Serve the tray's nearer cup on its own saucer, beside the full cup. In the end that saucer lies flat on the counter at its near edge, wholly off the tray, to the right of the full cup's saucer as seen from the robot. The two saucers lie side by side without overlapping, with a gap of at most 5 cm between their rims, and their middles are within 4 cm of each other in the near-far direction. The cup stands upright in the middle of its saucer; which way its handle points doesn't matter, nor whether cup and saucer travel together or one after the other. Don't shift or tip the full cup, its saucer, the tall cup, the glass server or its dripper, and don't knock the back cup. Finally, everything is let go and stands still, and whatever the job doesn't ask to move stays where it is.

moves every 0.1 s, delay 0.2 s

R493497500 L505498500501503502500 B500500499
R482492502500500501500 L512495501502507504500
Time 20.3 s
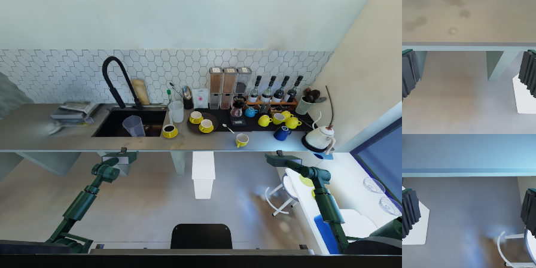C548 R616697380502569572600499499080e616644254 L378694382498567574600502501080e379644255 E500548

R467486502498499503493 L524491500504513507494
R455481503498499503493 L533487499506519510494
R448477503498499503491 L540485498507522513491
R443476503497499504494 L542485498508523514493
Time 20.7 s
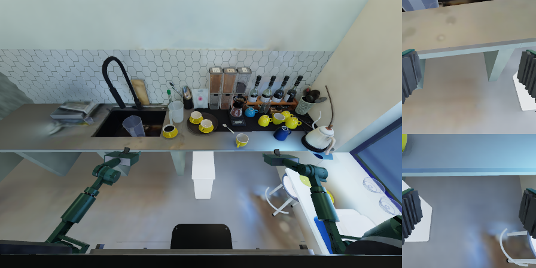C548 R606693379501571570600500499075e608644257 L387691381505564577598512484076e375643254 E500548

R442475503497500504491 L543484499508524513492
R442475503497500504493 L542484499508524513494
R442475503497499504491 L541484499508524514491
R443474503497499504493 L542484498508524514493
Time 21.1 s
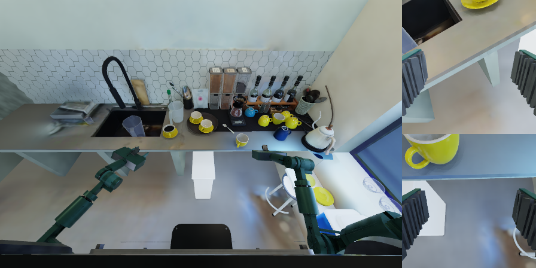C548 R586686379498575566600504499066e593644261 L403686380519558579585531457067e368641253 E500548

R443474504498499504491e472489517 L542484498507524514492
R442474503498499504493e479489519 L542483499508524514494
R443474503497499503491 L541482500508524513491
R443474503497499504493 L542482500508524513493
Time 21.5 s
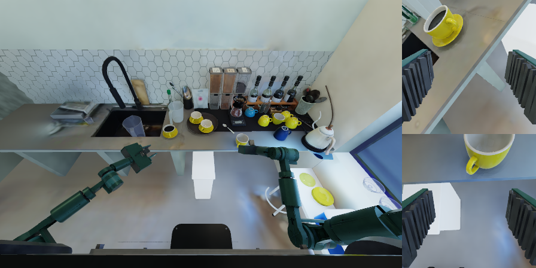C548 R561676380493578562600509500054e576639268 L423680378537556574552554434056e357636263 E500548

R442473503497499504491e479485522 L542482500508524514491
R443474503497499504493e485485525 L542482500508524514494
R448474504498499503492 L542482501508524513492
R451476502498499503494 L542481501509524513494
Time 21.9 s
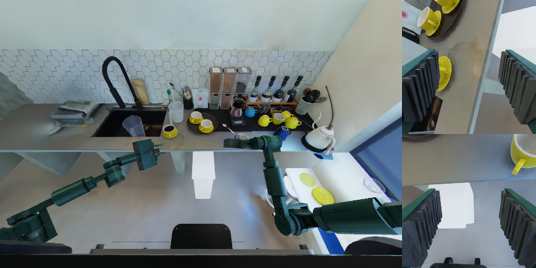C548 R540668380489581557599513499044e567633275 L439674377550557565519566428046e352630278 E500548

R463481502499499503495e494489518 L542481500509524513491
R476486502e507496519 L543481500508524513493
R489492502 L543480501508524513491
R495495501 L544480501509524513494
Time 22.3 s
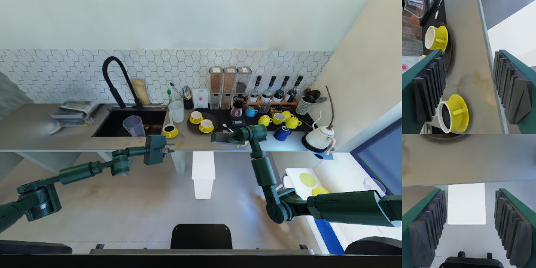C548 R524661381486583554599517500037e562627283 L456669376560561552480574436036e353619298 E500548

R497496501e515502512 L541481501508523512492
R497495501e520503516 L539482500507521511494
R499495502 L529485501505515508495
R497496501 L520488501504510505500
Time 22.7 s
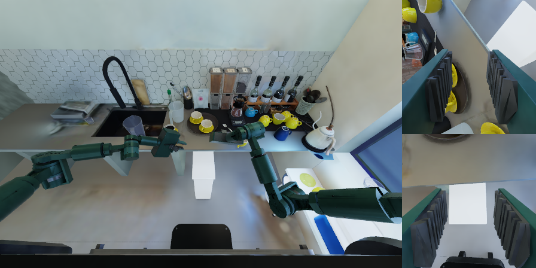C548 R523661381486583554599517499036e566628286 L473663375563569537447572456026e361606317 E500548

R498498500e511500509 L510493501502505502500
Re513501510 L505495501
L503496502
L503497502
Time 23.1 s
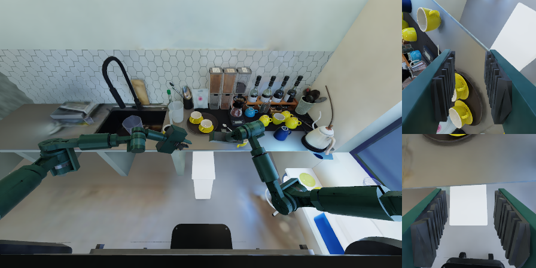C548 R522659381486582555599517500036e569628289 L479660375562572532438570465023e367599324 E500548

L502497501
L501497501
L501498501
hold
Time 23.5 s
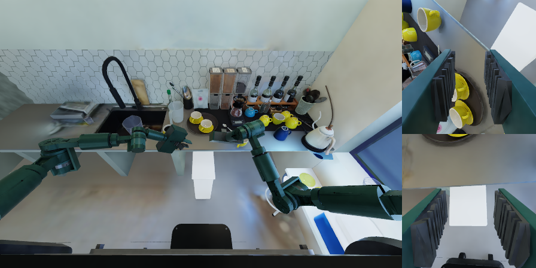C548 R522659381486582555599517500036e570628290 L479660375562571532437570466023e367598324 E500548

hold
B505500500
B510501500
B515501500
B518501500
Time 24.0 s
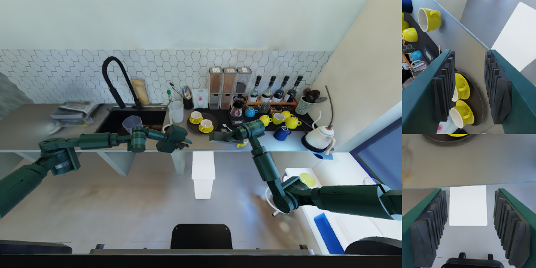C548 R522659381486582555599517500036e570628290 L479660375562571532437570466023e367598325 E500548

B519501500
B520501500
B520501500
B520501500
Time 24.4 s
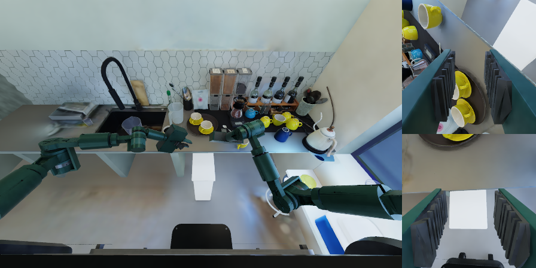C548 R527656378486582555599517499036e575625286 L484656372562571532437570466023e372595322 E500548

B520501500
B519501500
B519501500
B519502500
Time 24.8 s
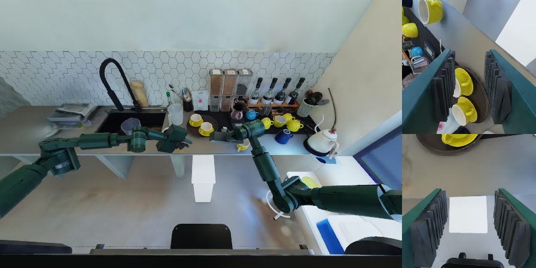C549 R525656377486582555599517499036e572625285 L482657371563571532437570467023e370595322 E500548

B519502500
B519502500
B520501500
B520501500
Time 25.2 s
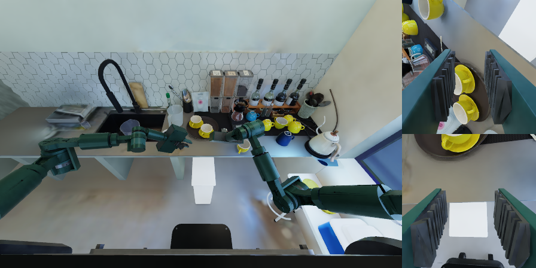C549 R525659375486582555599517499036e572628283 L482659369563571532437570466023e370598320 E500548

B520501500
B520501500
B519501500
B519502500
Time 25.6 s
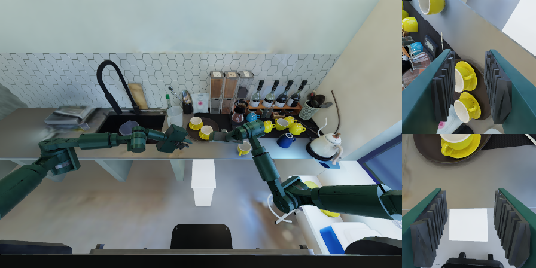C549 R519660379486582555599517499036e566628287 L476660373563571532437570467023e364599323 E500548

B519502500
B519502500
B519501500
B519501500
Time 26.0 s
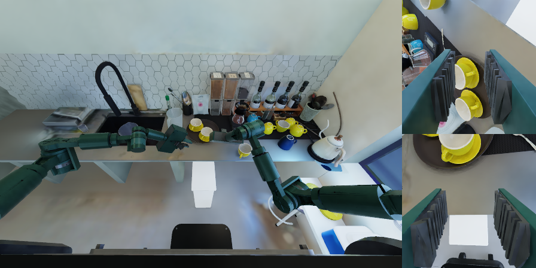C549 R526659376486582555599517500036e575628284 L483659369562571532437570466023e372598318 E500548

B519501500
B520501500
B520501500
B520501500
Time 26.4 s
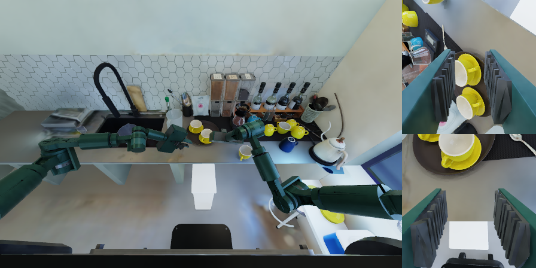C549 R524659381486582555599517499036e571627290 L481659375562571532437570466023e369597325 E500548

B520502500
B519502500
B519502500
B519501500
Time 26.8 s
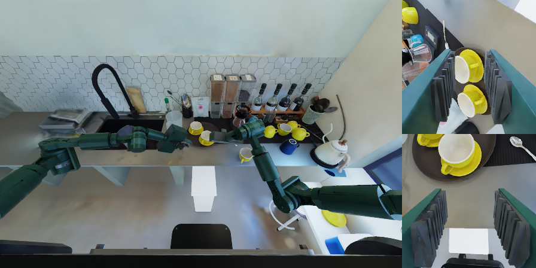C548 R525659378487582555599517499036e572628286 L482659373563571531437570467023e370598323 E500548

B519501500
B519501500
B519501500
B520501500
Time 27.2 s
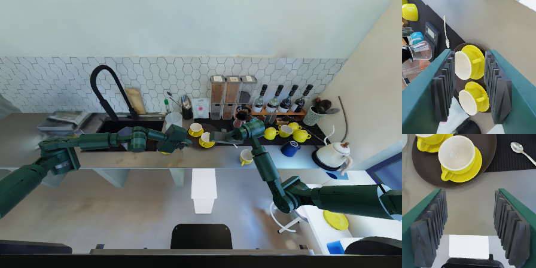C549 R525655372486582555599517499036e573624280 L482655366562571532437570466023e370594315 E500548

B520502500
B520502500
B520502500
B519501500
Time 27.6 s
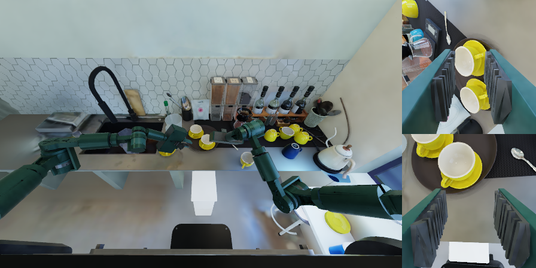C548 R527656377486582555599517499036e574625285 L484656371563571531437570467023e372595321 E500548

B519501500
B519501500
B519501500
B519501500
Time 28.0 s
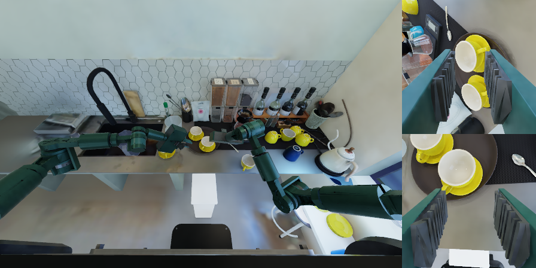C549 R525657376486582555599517499036e573626285 L482658370562571532437570466023e370596320 E500548

B519502500
B519502500
B520502500
B520501500
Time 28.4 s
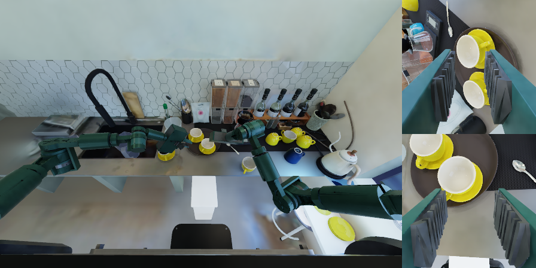C549 R525659375487582555599517498036e571627283 L482659370563571531437570467023e369597321 E500548

B520501500
B519501500
B519501500
B519501500
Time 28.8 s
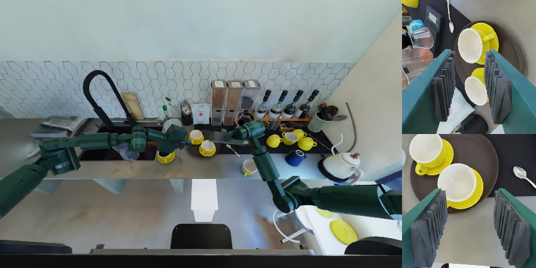C549 R527661376486582555599517500036e575630284 L484661370562571532437570466023e372600319 E500548

B519502500
B520502500
B520502500
B520501500
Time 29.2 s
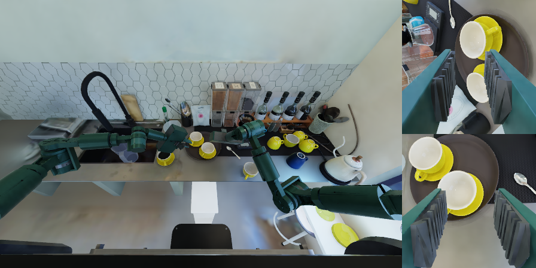C549 R528658377486582555599517500036e576627286 L485658371562571532437570466023e373597320 E500548

B515501500
B509501500
hold
hold
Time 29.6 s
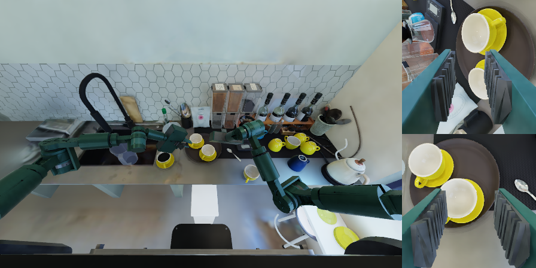C549 R525658378487582555599517499036e571626286 L482658372563571531437570467023e369597323 E500548

R500507500e500506500 L500507500e500508499
R500514500e500513500 L500514500e500515499
R500518500e500518500 L500518500e500518500
R500518500e499518501 L500518500e500518500
